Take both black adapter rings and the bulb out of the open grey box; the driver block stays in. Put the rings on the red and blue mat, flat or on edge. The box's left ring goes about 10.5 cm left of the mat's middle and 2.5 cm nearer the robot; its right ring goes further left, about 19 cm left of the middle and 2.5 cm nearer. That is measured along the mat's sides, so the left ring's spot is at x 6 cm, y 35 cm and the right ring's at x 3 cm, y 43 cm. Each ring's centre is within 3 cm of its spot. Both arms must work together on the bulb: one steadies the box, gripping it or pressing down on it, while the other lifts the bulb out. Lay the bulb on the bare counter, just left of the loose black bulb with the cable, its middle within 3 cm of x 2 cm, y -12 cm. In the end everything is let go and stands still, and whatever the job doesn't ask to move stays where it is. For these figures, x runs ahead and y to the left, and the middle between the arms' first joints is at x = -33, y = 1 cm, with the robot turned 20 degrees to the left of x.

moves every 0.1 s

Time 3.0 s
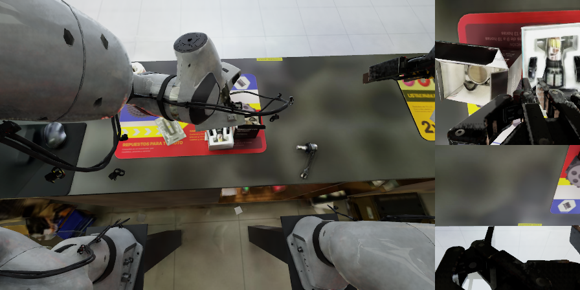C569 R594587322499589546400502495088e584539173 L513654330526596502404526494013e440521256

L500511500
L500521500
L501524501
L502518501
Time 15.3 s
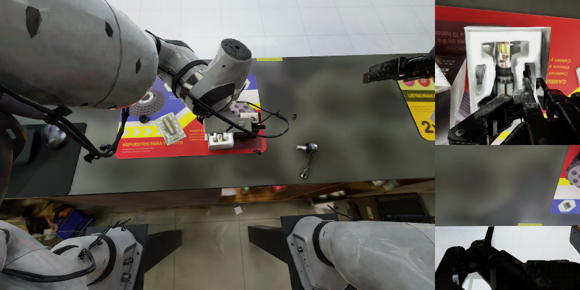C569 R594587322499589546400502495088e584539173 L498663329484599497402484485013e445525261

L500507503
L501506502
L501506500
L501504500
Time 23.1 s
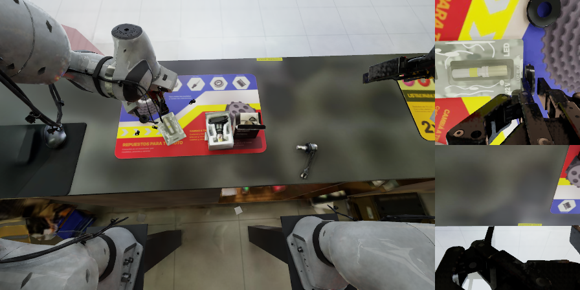C569 R594587322499589546400502495088e584539173 L449670353498600503450497587019e427525268

L500499500500500500495
L500499500500500500490
L500499500500500500492
hold
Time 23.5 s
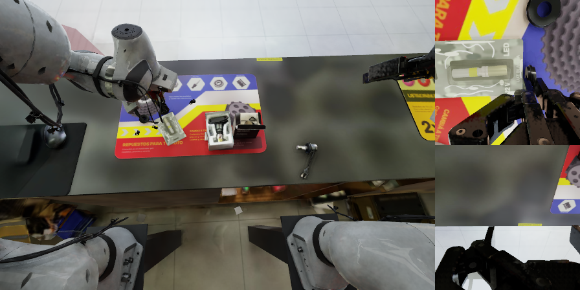C569 R594587322499589546400502495088e584539173 L449670353498600503450496587011e428525268

hold
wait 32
L500500500500500500507
L500500500500500500507
L500500500500500500505
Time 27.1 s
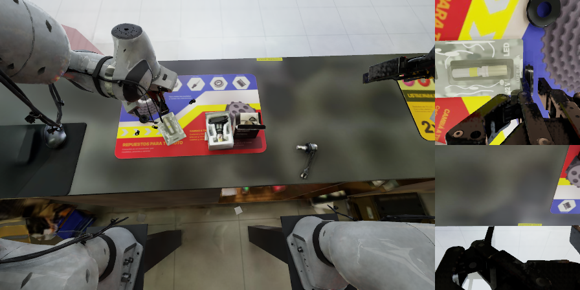C569 R594587322499589546400502495088e584539173 L449669353498600503450496587018e427525268

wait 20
L499500501
L498500503
L497500505
L497500507
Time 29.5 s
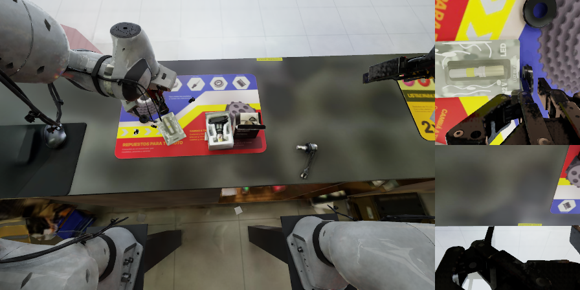C569 R594587322499589546400502495088e584539173 L448669354498600503450496587017e427525268

L496501508
L496501508
L495501509
L495501511
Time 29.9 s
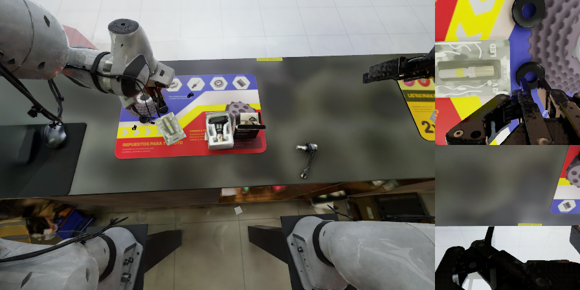C569 R594587322499589546400502495088e584539173 L447669357498600504450496587017e427526270

L493503514501500501483
L492505515502500502483
L492508515502500502486
L492510515502500501500
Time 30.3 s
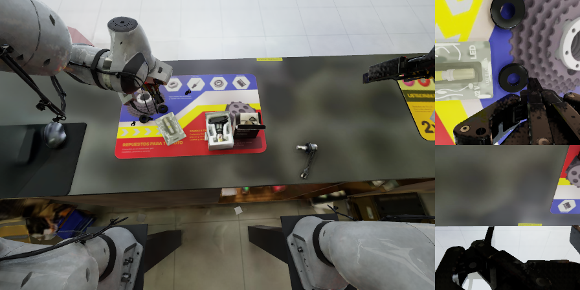C569 R594587322499589546400502495088e584539173 L443671363497600506450494587000e427529273

L494508512
L495506508502500501500
L498502504
L500501502
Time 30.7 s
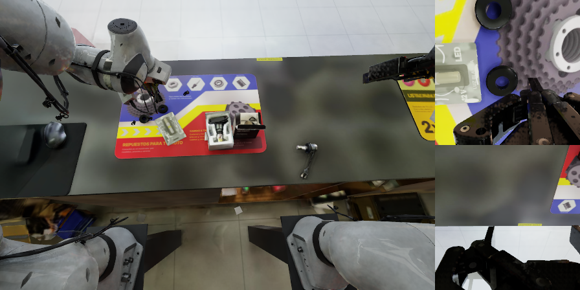C569 R594587322499589546400502495088e584539173 L442672365496600508451492586000e427530275

hold
hold
hold
hold
hold
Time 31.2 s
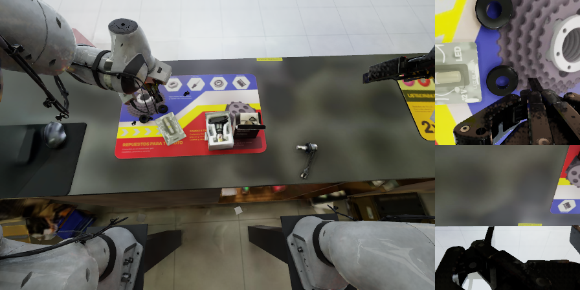C569 R594587322499589546400502495088e584539173 L442673365496600508450491586000e427531276

L500508500499500500500
L500515499497500499500
L501514497497500499500
L503507496
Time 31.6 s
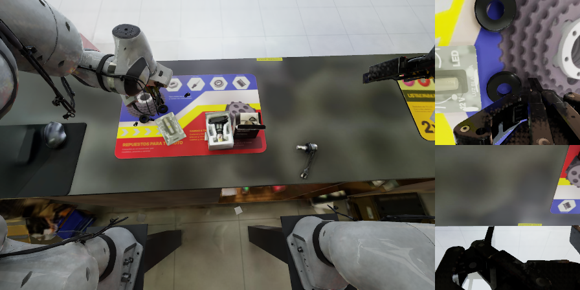C569 R594587322499589546400502495088e584539173 L442678365496600505450494587000e427533279

L505500493
L505499491
L504499491
L504499491
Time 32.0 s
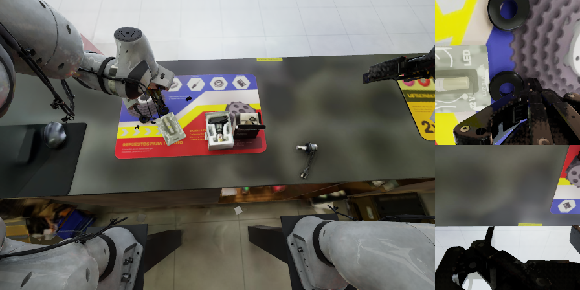C569 R594587322499589546400502495088e584539173 L444678362497600505450494587000e427532277

L504499491
L504499492
L502499495
L501499498
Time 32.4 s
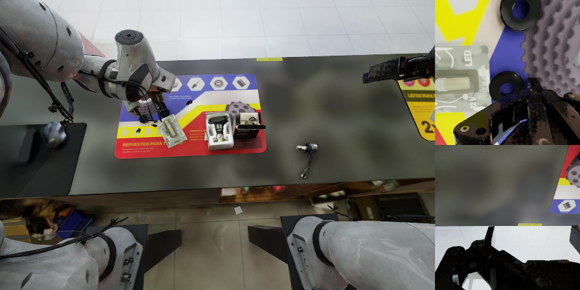C569 R594587322499589546400502495088e584539173 L445678359497600505450494587000e428531276

hold
hold
R490504500499500499460 L500492501501504493500
R481509499497500499460 L500484502503507487500
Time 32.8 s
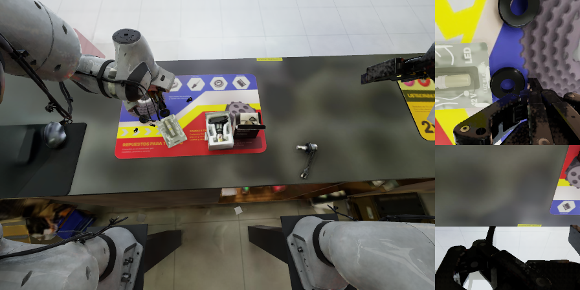C569 R592588322500589545400502494081e584539174 L446676360503600506453496588000e426530275

R461518499495500497460 L497471500503507485514
R450522499493500496460 L500465497503507487513
R441526499492501496461 L518462493503508485511
R443525499492501496471 L525465489504509483500
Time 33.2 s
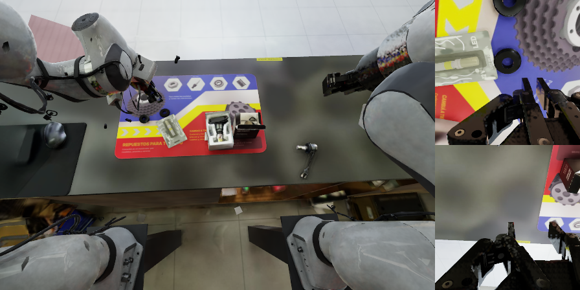C569 R571598321505593536400507494040e584534179 L448661359524597510463500593014e418524267

R443524499492500496481 L540479484504510481500
R442524499492500496492 L552490481504510481500
R442525499492500496500 L560498481505509482500
R442525500492501495500 L558499483505508482500
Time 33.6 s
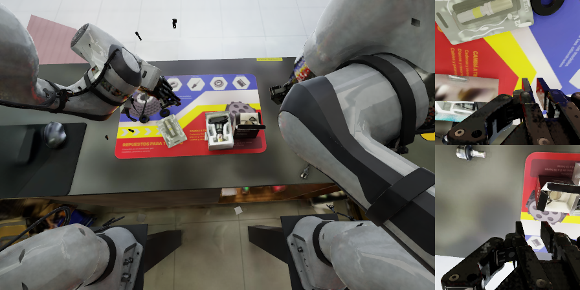C569 R547609320511596525401513492027e580524193 L470657351549586510477502597014e416522264

R441525500492501495500 L553499484505508483500
R442524500492500496500 L549498486504508484500
R443524500492500496500 L539502491503506488500
R443525500492501495500 L533505494503504491500
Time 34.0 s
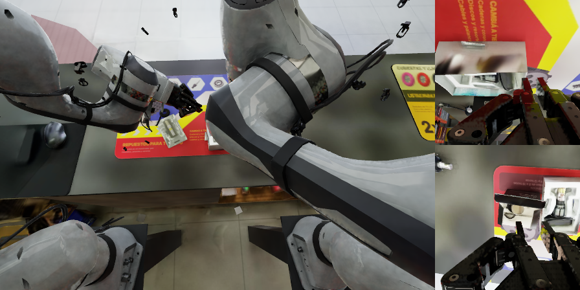C569 R522620318517598513402518490027e573516215 L489657346566575507488501599014e413526269

R447527501492501495500 L520508499502501496500
R452530502492500495500 L513508501
R466538503494500496500 L506504502
R475544504496501497500 L502502502
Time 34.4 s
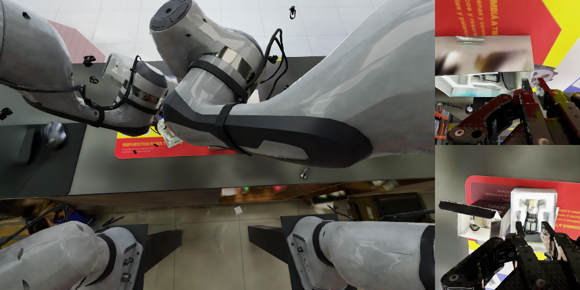C569 R505632318522597503403523489027e569515242 L494660345568573508488500599014e412529274

R491550505
R498551505
R503544504
R504536503
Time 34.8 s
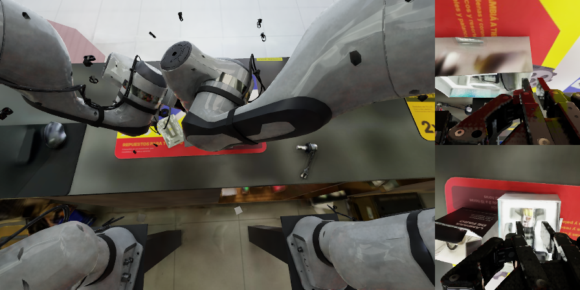C569 R504654319524597502403524489027e570520264 L494660346568573508488500599014e412529274

R502523503
R501516502
R500507501
R500502501
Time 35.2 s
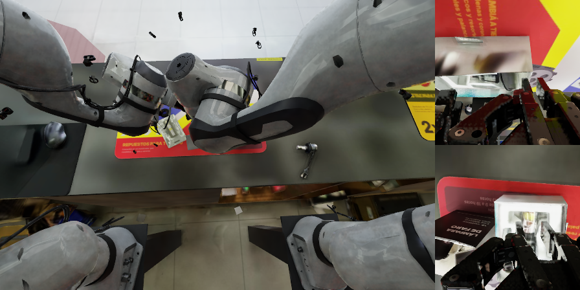C569 R505659320524597502404524489027e569522269 L494660346568573508488500599014e412529274

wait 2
R499503501 L502501500
R500506501501500501500 L503502500
R500508500 L503503500
R500508500 L503504501
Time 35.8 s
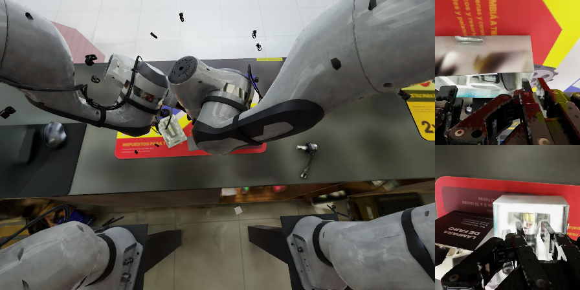C569 R505661320523597503403523489027e569523270 L495661346568573508488500599014e412530275

R499508500 L503504501
R499507501500500501500 L503503501
R500508501 L503503501
R502508501 L503503501
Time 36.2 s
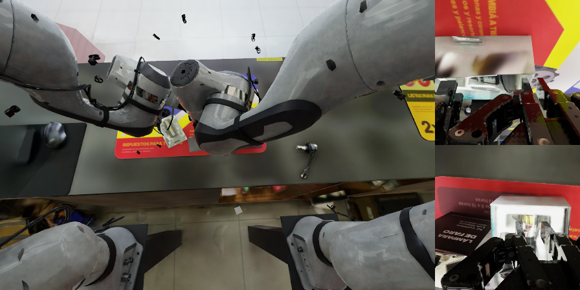C569 R505664320522597503403522489027e569524271 L496662346568573508488500599014e412531276

R501508500 L503504501
R500507500 L502504501
R501507500 L503504501
R501507500 L503504501
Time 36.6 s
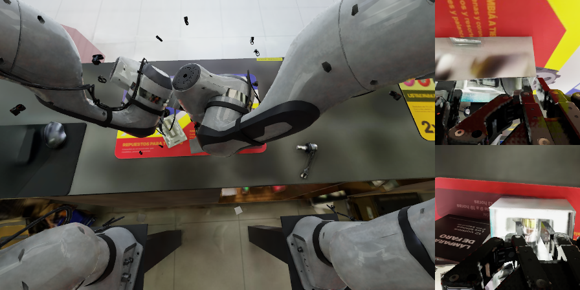C569 R506667320522597503403522489027e569525273 L497664346568573508488500599014e412532278

R501508501 L503503501
R500508501 L503503501
R500508501 L503503501
R500507501 L502503500
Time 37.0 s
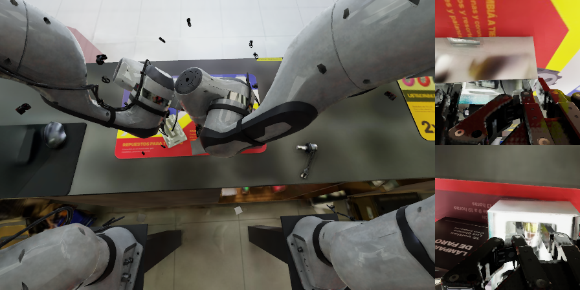C569 R506669320522597503403522489027e569526275 L499665346568573508488500599014e412533279

R501507501 L500501500
R501507500
R501508500
R501508501
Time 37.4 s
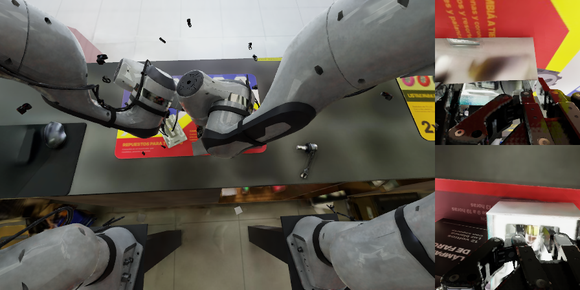C569 R507671320522597503403522489027e568527276 L499665346568573508488500599014e412534279

R501508500
R500500500
hold
hold
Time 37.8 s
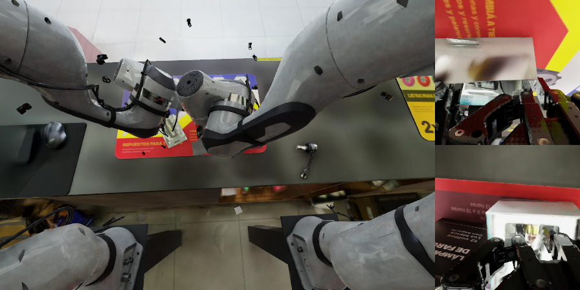C569 R507671320522597503403522489027e568527276 L498665346568573508488500599014e412534279

hold
hold
L500501500500500500486
L500501500500500500486
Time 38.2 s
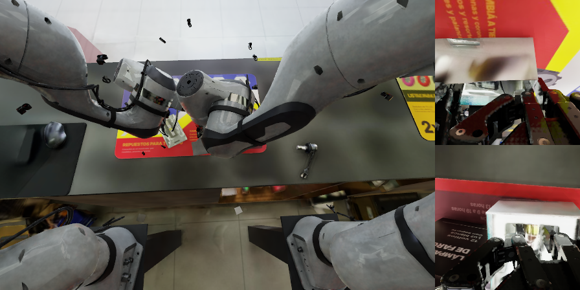C569 R507671320522598503403522489027e568527276 L498665346568573508488500599007e412534279

R500500500499499501500 L501501500500500500489
L502502499
R499500499500501503500 L501502499499501500500
R496500498500502504500 L500501500500502500500
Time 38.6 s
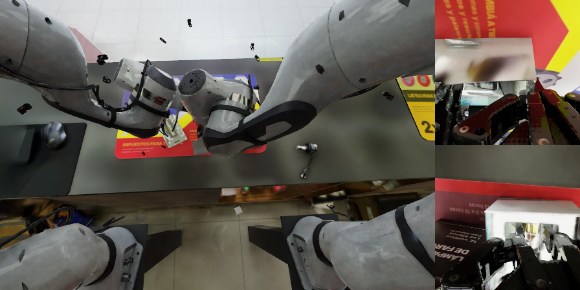C569 R506672320520598502403520490027e569527276 L499665346568573508489500599002e412534279

R496500498500503505500 L499501500500504500498
R495499500500503506500 L498501500500504500498
R495500499500503507500 L497501500499503500498
R496500499500502506500 L497501501499502501498
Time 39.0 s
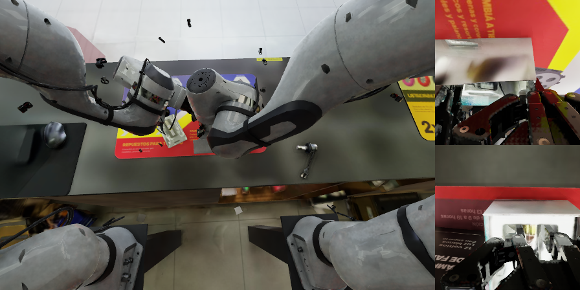C569 R505672320513599501401513494027e570526276 L498665346569572505493500600002e412534279

R498501500500501504500 L497501501
R499502500 L497501501
R500503500 L497501501
R500503501 L497501501
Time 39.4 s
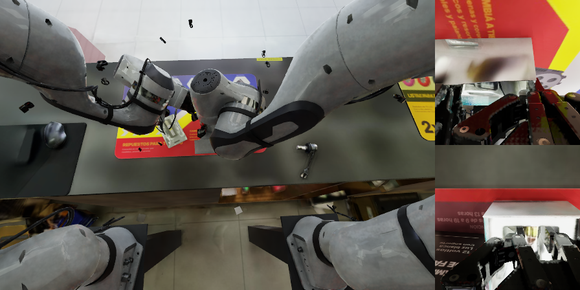C569 R505673319510600501401510495027e571526276 L498665346568573503495500600002e413534279

R499502501 L497501501
L497501501
L497501501
L497501501
L497501501
L497501501
L497501501
L497501501
R500501500500500500474 L497501501
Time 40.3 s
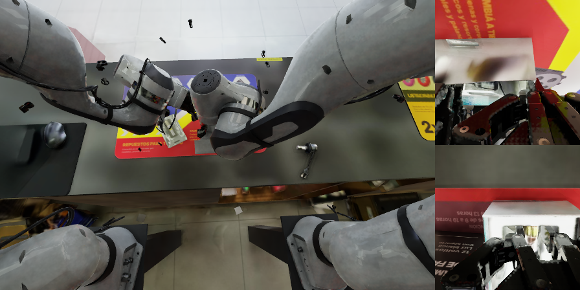C569 R504673320510600501401510495025e571526276 L498665346568573503495501600002e413534279

R501502500500500500474 L497500501
R502502500499500500476 L497500501
R502502500499500500479 L497500501
R502502500499500500479 L497500501
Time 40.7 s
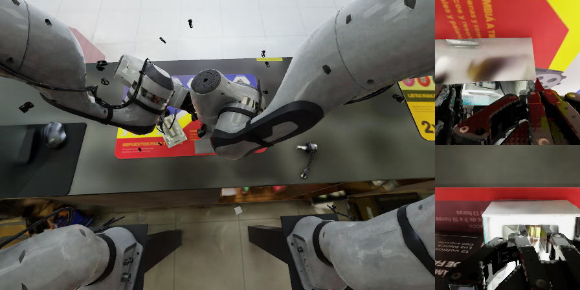C569 R504673320509600501401509495021e571526276 L498665346568573503494501600002e413533279

R501503499500500500479 L497500501
R501502499 L497500501
R501502499 L497500501
R501502499 L497500501
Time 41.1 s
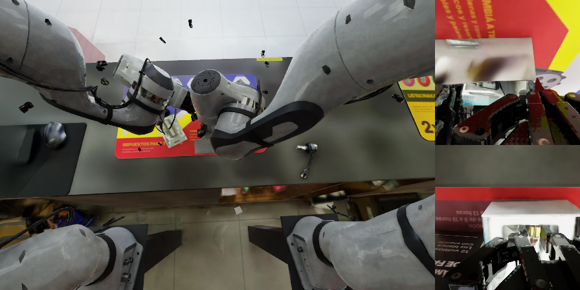C569 R504673320509600501401510495021e571526276 L498665346568573503494501600002e413533279

R502502499 L497500501
R502502499 L498500501
R502502499 L498500501
R502502499 L498500501
R502502499 L498500501
R502499499 L498500501
R501495499499500499490 L498500501
R501489499499500497490 L498500501
R501482499500500496490
R500474500501500496490
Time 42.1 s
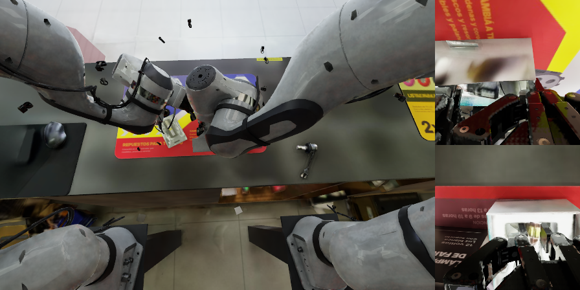C569 R504669320513599501401513495021e570525273 L497665346568573504494500600002e413533279

R499471499
R499470500
R500472500
R500479499
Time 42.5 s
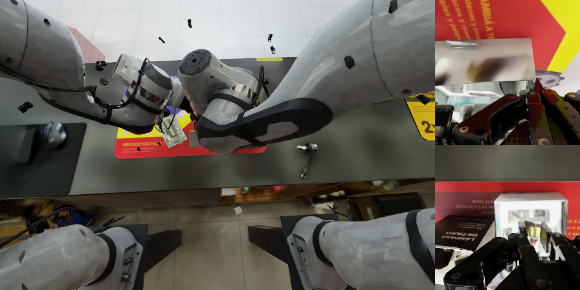C569 R504658320514599501401514495021e571520265 L497665346568573504494500600002e413533279

R499484498
R500492499
R502496500
R501498500
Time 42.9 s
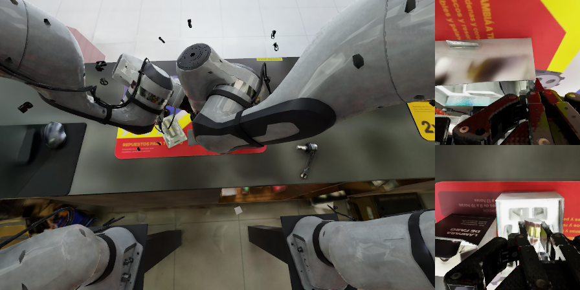C569 R504655320514599501401514495021e571519262 L497665346568573504494500600002e413533279

hold
hold
hold
hold
hold
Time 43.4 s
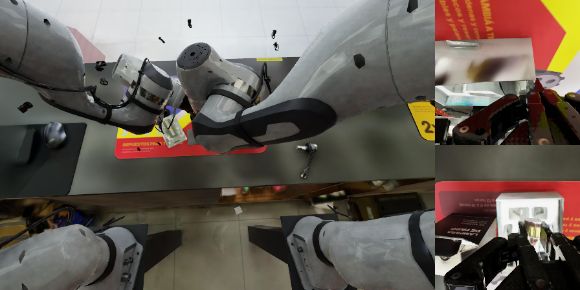C569 R504655320514599501401514495021e571519261 L497665346568573504494500600002e413533279

hold
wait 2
R501500489499500499490
R501499478
R506497462498499501490
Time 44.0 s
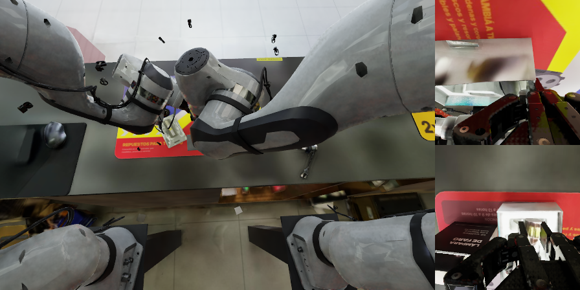C569 R504655313515599499401515494021e570518256 L497665346568573504494500600002e413533279

R511496453497499502490
R527498459497500502490 L502500500500499500498
R536499471497500502490 L503500500500497500498
R550501486497500503490 L504500500500495499498
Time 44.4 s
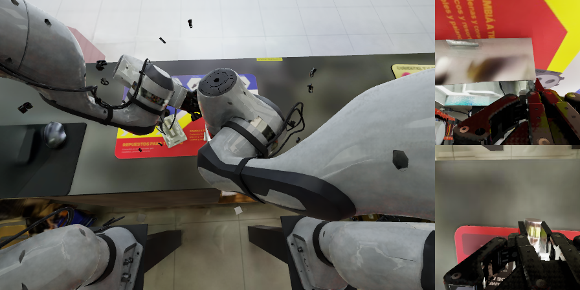C569 R517654298513599494401513493021e569514234 L498665346568573505492501600002e413533279

R558503493497500503490 L504500501501495499498
R562503497497500503490 L502500501501497500498
R561503497496499503490
R559504497497499502490 L500500501500500500514
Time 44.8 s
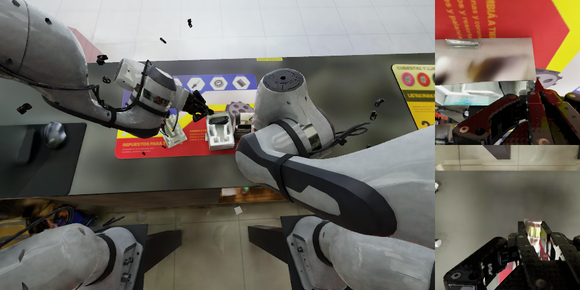C569 R543655297510599489401509493021e573515221 L499665346568573508488500599003e412534279

R559506497497500502490 L500500501500500500513
R546517498498500502490 L500500501500500500512
R535527499498499501490
R515534500 L493492500
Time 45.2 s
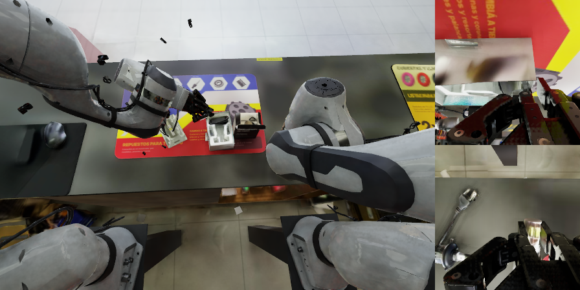C569 R561663295508599486401507492021e574514224 L499665346568573508488500599015e413533278

R503533502 L486484499
R497523503 L484477497499500505500
R499515502 L487477497498500511500
R500509502 L494477497497500518500
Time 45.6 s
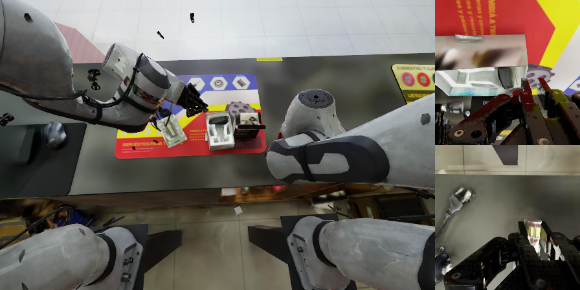C569 R561672295508599486401507492021e574513239 L493656346560580507488500599015e418525269

R499510501 L496477499497500521500
R499507501 L495481499497500520500
R499503501 L494486500497500516500
L495495501498500508500
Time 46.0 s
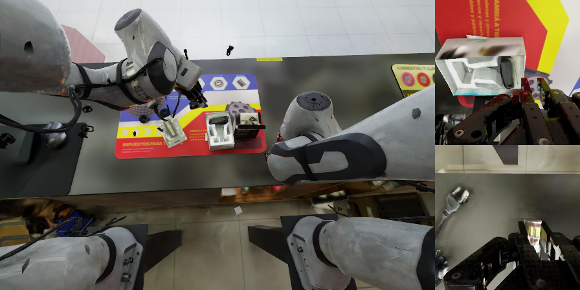C569 R561674296508599486401507492021e575514243 L492649346539592504488500599015e427520259

L497499501
L499501499
hold
hold
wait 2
